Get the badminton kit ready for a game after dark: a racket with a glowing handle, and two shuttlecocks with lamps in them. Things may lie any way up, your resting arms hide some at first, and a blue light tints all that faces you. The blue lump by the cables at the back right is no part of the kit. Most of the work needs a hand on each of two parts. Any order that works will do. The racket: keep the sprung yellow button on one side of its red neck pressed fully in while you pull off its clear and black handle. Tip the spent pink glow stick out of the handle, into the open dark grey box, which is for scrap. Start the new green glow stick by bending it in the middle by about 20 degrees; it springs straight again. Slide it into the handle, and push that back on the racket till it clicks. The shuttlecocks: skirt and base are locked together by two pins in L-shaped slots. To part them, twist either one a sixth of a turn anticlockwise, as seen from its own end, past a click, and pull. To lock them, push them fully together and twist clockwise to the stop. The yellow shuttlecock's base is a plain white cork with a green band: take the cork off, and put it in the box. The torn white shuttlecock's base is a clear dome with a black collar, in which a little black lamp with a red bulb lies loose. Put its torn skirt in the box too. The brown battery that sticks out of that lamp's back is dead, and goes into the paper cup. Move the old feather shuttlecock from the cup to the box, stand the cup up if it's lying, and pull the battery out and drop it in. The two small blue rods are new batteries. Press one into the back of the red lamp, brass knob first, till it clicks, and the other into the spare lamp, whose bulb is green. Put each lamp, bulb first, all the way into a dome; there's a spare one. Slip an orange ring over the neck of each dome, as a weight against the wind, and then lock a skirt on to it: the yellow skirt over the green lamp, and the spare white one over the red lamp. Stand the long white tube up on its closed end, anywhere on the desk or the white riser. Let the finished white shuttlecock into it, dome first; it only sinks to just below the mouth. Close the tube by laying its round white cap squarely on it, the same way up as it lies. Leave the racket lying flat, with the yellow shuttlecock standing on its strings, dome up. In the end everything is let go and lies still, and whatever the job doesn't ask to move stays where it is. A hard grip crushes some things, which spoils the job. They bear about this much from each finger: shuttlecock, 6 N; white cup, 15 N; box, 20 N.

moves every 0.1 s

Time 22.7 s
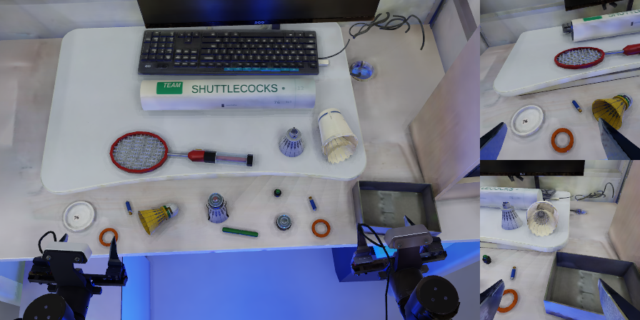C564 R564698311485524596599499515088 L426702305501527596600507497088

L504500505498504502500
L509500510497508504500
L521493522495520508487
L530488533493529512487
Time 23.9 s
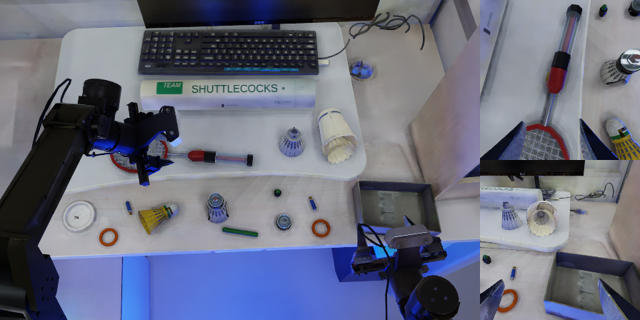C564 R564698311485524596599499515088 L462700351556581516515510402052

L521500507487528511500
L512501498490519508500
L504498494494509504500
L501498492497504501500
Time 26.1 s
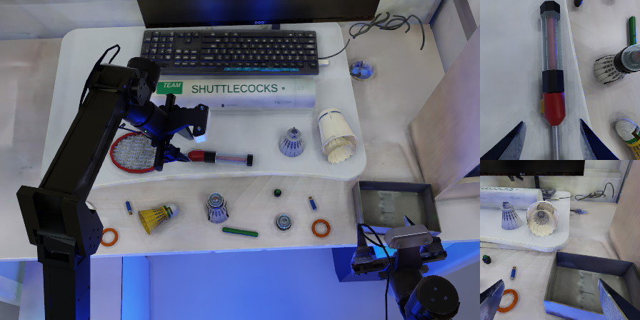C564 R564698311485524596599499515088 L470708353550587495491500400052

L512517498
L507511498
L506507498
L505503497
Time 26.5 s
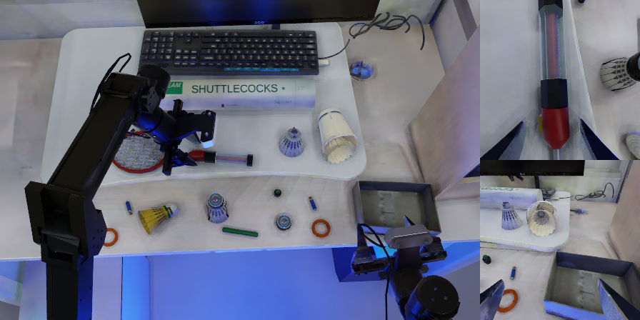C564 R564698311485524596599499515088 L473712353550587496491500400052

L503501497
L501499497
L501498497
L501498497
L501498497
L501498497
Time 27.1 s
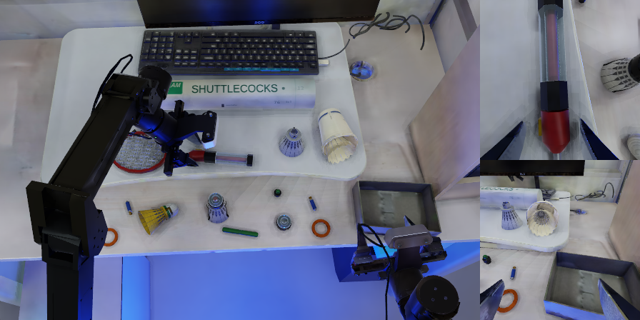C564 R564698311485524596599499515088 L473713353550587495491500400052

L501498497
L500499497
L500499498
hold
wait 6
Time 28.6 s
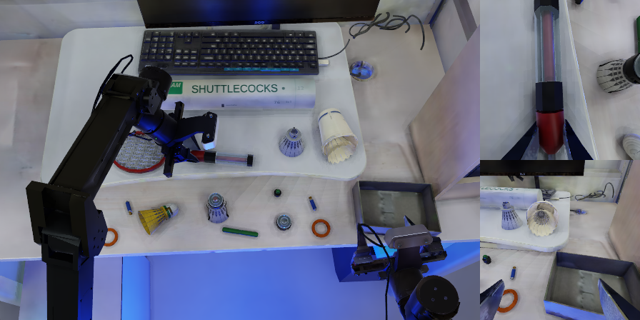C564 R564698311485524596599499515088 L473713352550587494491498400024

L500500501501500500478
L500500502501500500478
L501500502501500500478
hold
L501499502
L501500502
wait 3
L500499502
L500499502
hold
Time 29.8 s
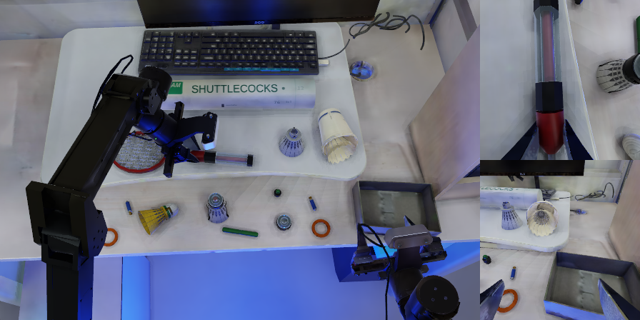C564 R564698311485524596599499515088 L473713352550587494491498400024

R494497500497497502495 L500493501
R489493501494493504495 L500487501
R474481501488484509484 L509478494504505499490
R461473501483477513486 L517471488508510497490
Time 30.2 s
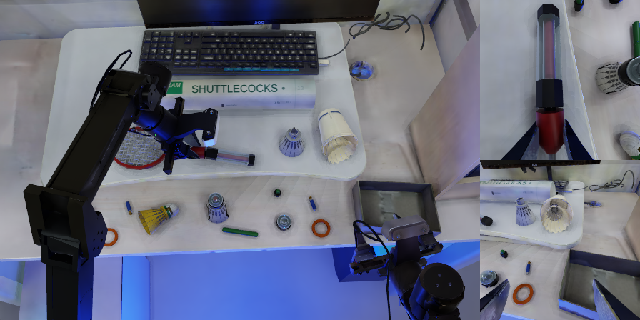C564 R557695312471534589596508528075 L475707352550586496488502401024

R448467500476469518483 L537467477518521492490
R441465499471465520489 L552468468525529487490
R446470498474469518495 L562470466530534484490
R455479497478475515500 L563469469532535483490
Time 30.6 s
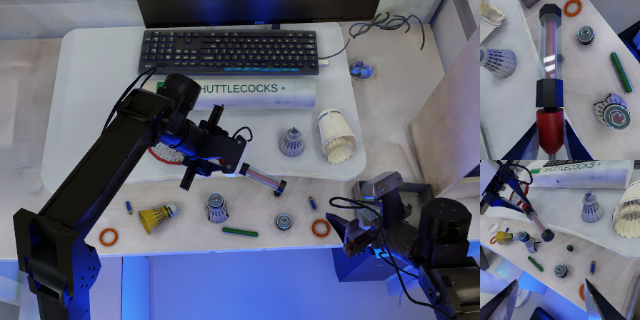C564 R538683312433549556574540553061 L494697340560580501457534416024

R469491498487485509500 L554471475529530485490
R479498501494493505500 L547474478525526487490
R490499502498498502500 L532482485518519491490
R497496503 L521487490512513493490
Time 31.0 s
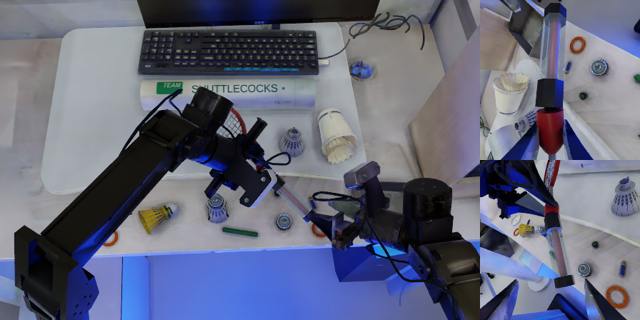C564 R531683312425550544566550556061 L509689333570571502441559445024

R500496502 L510493497506506496490
R500496502 L505495499503503497490
R500496502 L503496500502501497490
R500496501 L503496500
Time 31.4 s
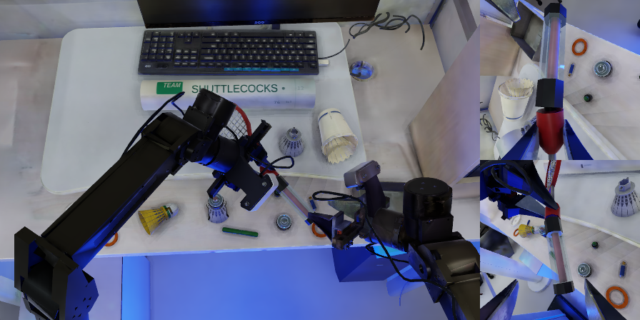C564 R531683312425550544566550556061 L510689332571570502440562449024

R499496501 L503495500
R499497501 L503496500
R500496502 L503496500
R500496502 L503496500
R500496501 L503496500
R500496501 L503496500
R500496501 L503496500
R499497501 L503496500
R499497501 L502497499
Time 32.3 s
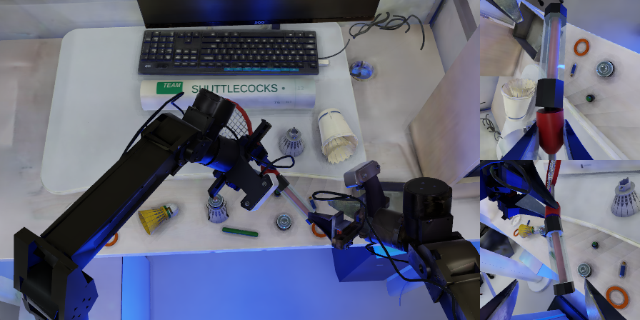C564 R531683312426550544566550556061 L511688333572569503441563450024

R500496501 L501498499
R500496501
R500497501
R500497501
R500497501
R500497501
R499497501
R499497501
R500497501
R500498501
hold
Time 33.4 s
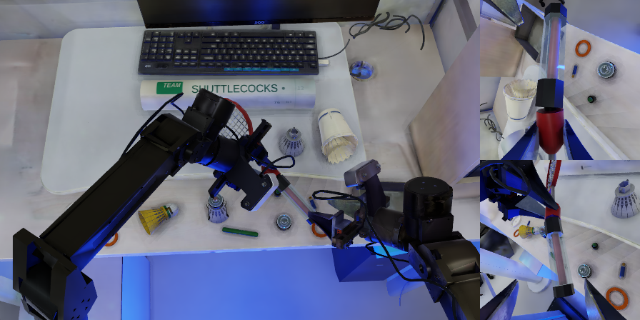C564 R531682312425550544566550556061 L511688332573569503442564450024

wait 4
R498503502503499502500
R496507503506498504500
R491514505509497508500
R488516507511496510500
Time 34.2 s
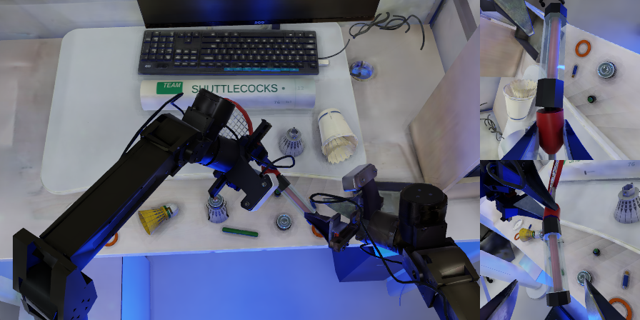C564 R529687314422542546562549560061 L511688332573569503442564450024

R488511508510496508500
R488505507508497505500
R490502505505498503500
R493503504502499502500
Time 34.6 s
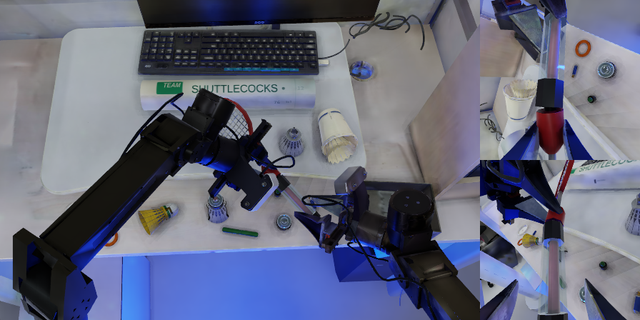C564 R525689316418533546557548567061 L511688332573569503442564450024

R497502503
R499502501
R500502499
R500503499
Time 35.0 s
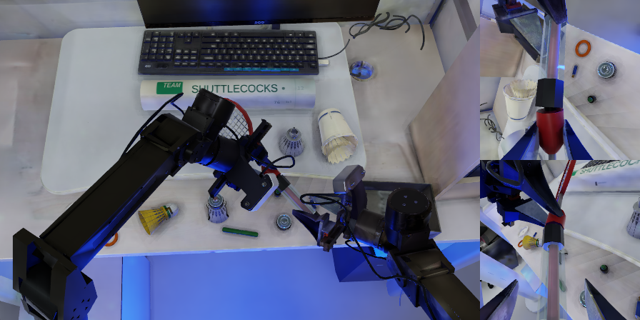C564 R524690317417532546556548567061 L511688332573569503442564450024

R500503499
R500502499
R500502499
R500503499
R500503499
R501502500
R501502500
R500502499
R500502499
R500502499
hold
R501503499
R501503499
R501503499
R501503499
R501502499
R500502499
R500502499
R500502499
R500502498
R500502498
R500502499
R500502499
R500502499
R500502499
R500502499
R500502499
R500501498
hold
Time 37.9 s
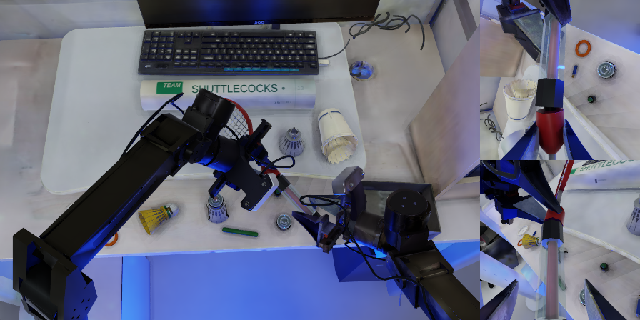C564 R524691316417532546556548567061 L511688332573569503442564450024

hold
R500501499500500500460
R500501499500500500460
R500500500500500500460
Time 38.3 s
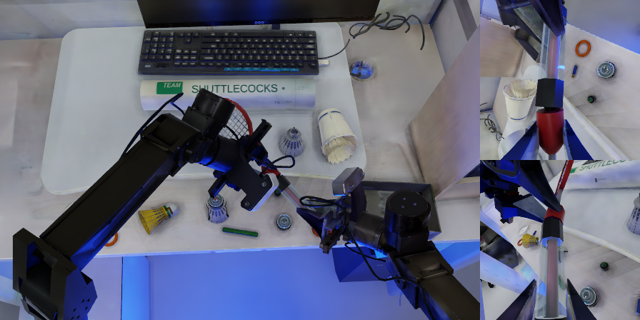C564 R525691316417533546556549567028 L511688332573569503442564450024

R500499500500500500473
R500499500500500500475
R500499500500500500475
R500499500500500500475
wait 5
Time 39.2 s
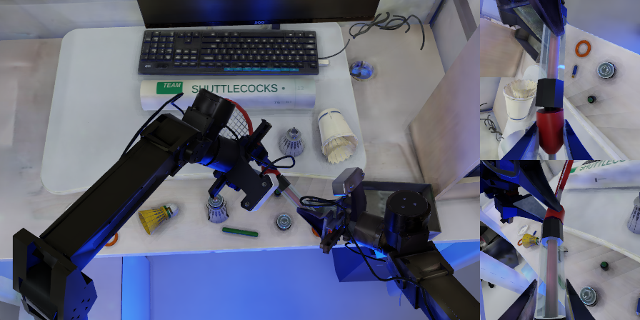C564 R525691316417533546557549567026 L511688332573569502442564450024

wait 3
R499498500498501498490
R499496499495502496490
R501495499493503494490
R501494499491503492490
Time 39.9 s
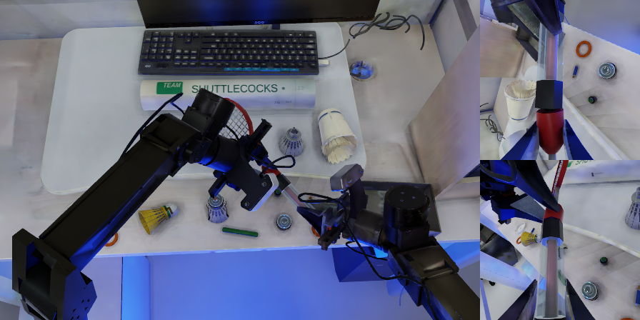C564 R525689316420540545561551561026 L511688332573568502442564450024

R501495499492503492490
R501496499493503493490
R502498498496501496490 L499501502
R504500497 L498501503
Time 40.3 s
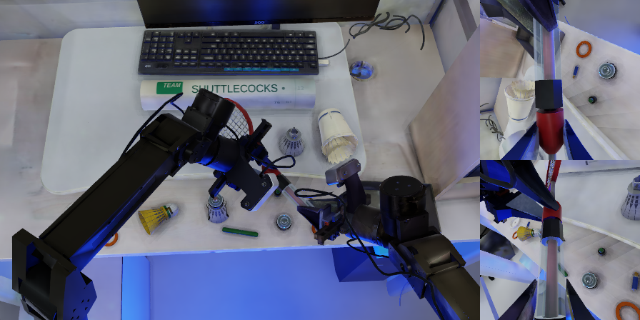C564 R525687315425549543565551556026 L511687332573568502442564450024

R504501495 L497501505
R504500494 L496501506
R504501493 L496502506
R504502493 L496503505
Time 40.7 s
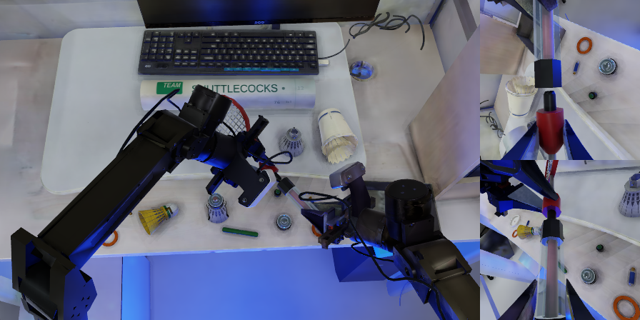C564 R526687313425550544566550556026 L510687334573568503442564450024

R504502493 L497503504
R503502494 L498502503
R501501496 L499502502
R500501497 L500502501
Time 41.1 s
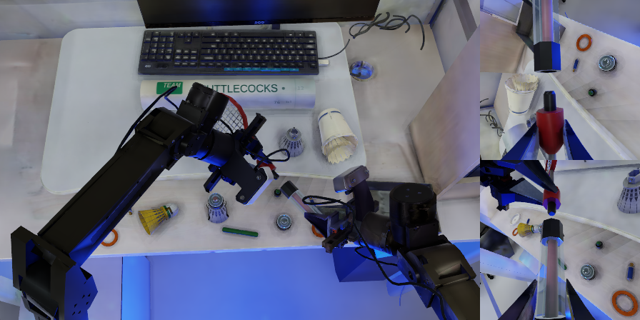C564 R528687312425550544566550556026 L509687335573569503442564450024

R500501498 L500502500
hold
R499502499 L500502500
R499501499
L500502500
hold
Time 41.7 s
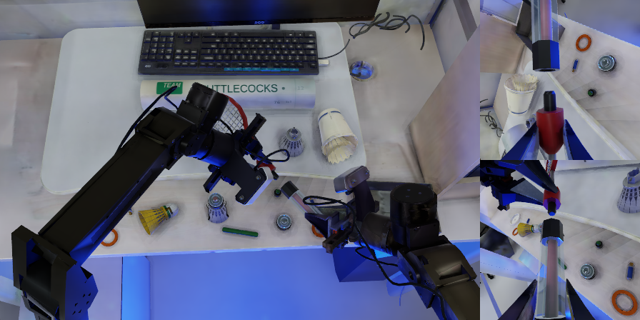C564 R528687312425550544566550556026 L509687335573568503442564450024

hold
R499501499
hold
hold
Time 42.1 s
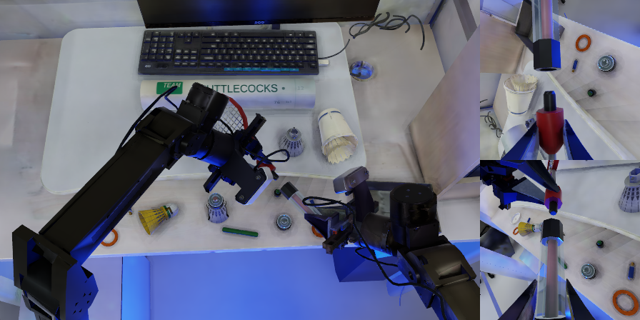C564 R528687311425550543565550556026 L509688335573568503442564450024

hold
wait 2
R503500497501502499490 L496500505
R507501494500503499490 L492500509499500501490
R514506497500515497490 L480506516492492505490
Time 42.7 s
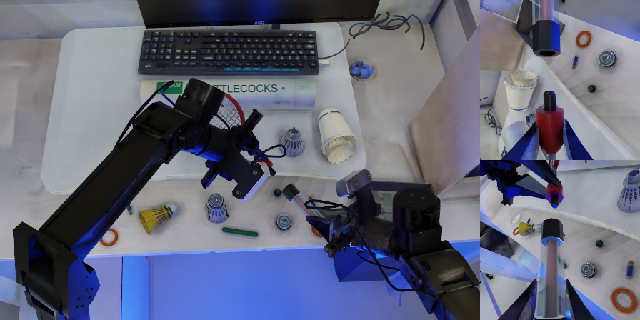C564 R529687310426549546568549555026 L507687338572569503442563448024

R518512501499527496490 L470512519486485508490
R524516508499541494490 L456521522477474513490
R530516514500550493490 L447527525471466517490
R535517517501556493490 L442529525468462519490
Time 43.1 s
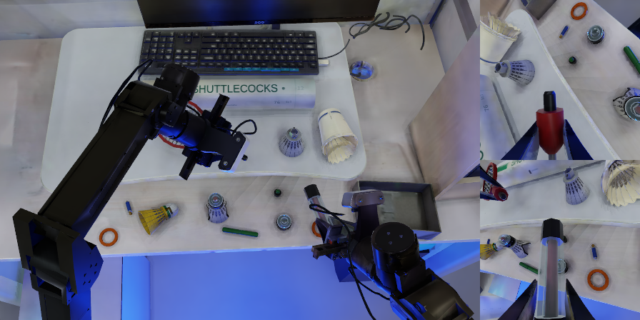C564 R536695311460556572589541518026 L490694347561579503457536417024

R538516516503558493490 L442529523467462519490
R539514514504558493490 L454528515473470515490
R539511512506559493490 L465527508478477512490
R538509510507558492490 L482527502488487507490
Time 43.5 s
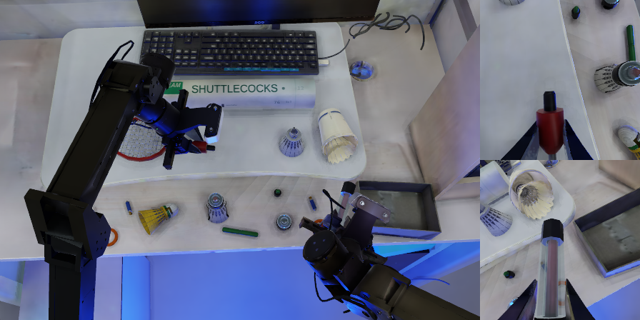C564 R546703317521557579585529456026 L474704353548588496487502401024

R538510507507556491490 L492528499494494504490
R538510505507555489490 L498522500499498502490
R538508503507554488490 L499514502
R531498500503539497490 L498507501
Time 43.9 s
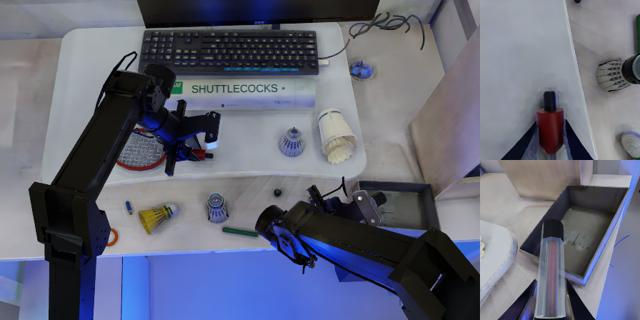C564 R556710320571552548541525412026 L474712352547588494490499401024

R522489497500524507490 L498502500
R511485498495510519490 L498500500
R508484498492502526490 L498499499
R507484500492498529490 L498499499
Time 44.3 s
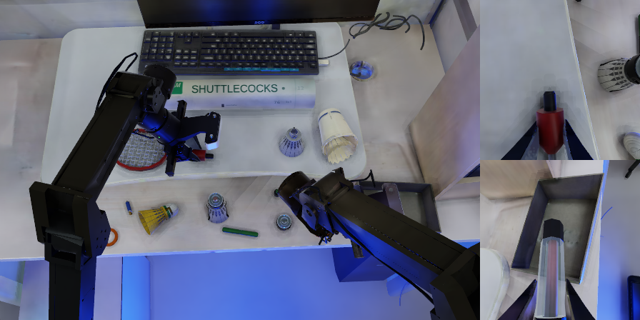C564 R560706320558575532516528405026 L474712352547588494490499401024

R509487499491496529490 L498499499
R511490498490496530490 L498499499
R512491498490496530490 L498499499
R512492499491496530490 L498499499
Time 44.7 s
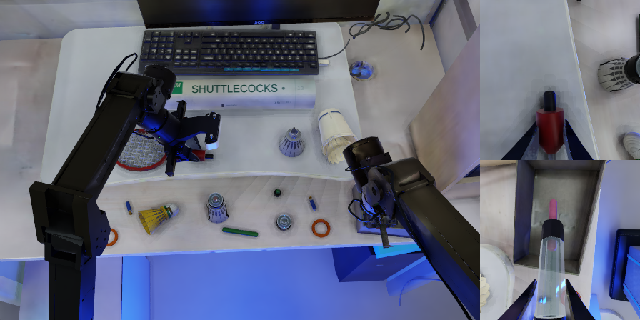C564 R564703321520595522506522403026 L473712352546588494490499401024

R512493499491496529490 L498499500
R509495497493496521490
R505498495494497514490
R502499494495498507490
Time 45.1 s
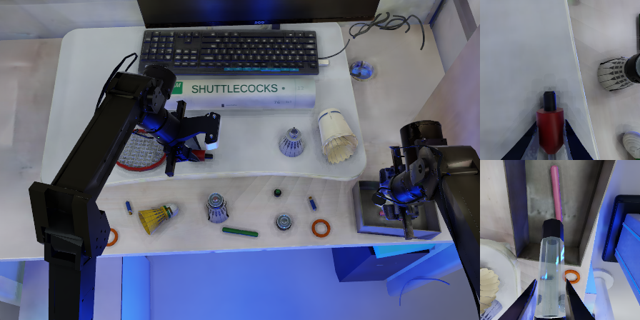C564 R566701322492598516503516401026 L473712352546589495490499400024

R502499494497499502490
R502500494
R503500495498500498490
R503500495498500498490
